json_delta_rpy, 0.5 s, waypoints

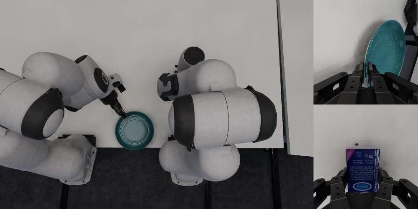R 333 -237 41, 0 0 -100, -99 15 1, 48. L 163 39 33, -57 -42 -71, -59 -40 70, 6. Camera 77 -117 1206, 11 0 -99, 0 -100 0

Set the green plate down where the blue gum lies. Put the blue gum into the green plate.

{"right": {"position": {"x": -6.8, "y": -0.2, "z": 47.3}, "rotation": {"roll": -0.1, "pitch": -0.1, "yaw": 9.1}, "grip": 0.09}, "left": {"position": {"x": -4.4, "y": 2.3, "z": 25.6}, "rotation": {"roll": 0.4, "pitch": 0.7, "yaw": 0.0}, "grip": 0.00}}
